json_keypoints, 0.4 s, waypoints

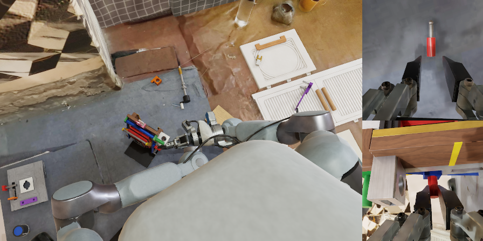R 314 -19 160, 29 96 2, -2 3 -100, 11. L 146 -59 45, -9 4 -99, 50 87 -1, 25. Camera 98 18 1202, 25 -15 -96, -52 -85 0
{"right": {"points": [279.5, -134.4, 157.0, 314.1, -19.9, 175.5, 313.5, -19.0, 144.1]}, "left": {"points": [156.8, -64.1, 164.3, 156.7, -39.5, 44.7, 134.3, -78.4, 45.1]}}

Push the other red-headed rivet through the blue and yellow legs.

{"right": {"points": [279.3, -134.3, 157.0, 313.7, -19.6, 169.8, 313.4, -19.0, 149.8]}, "left": {"points": [153.0, -60.9, 136.9, 153.1, -35.3, 17.4, 130.0, -74.9, 17.7]}}
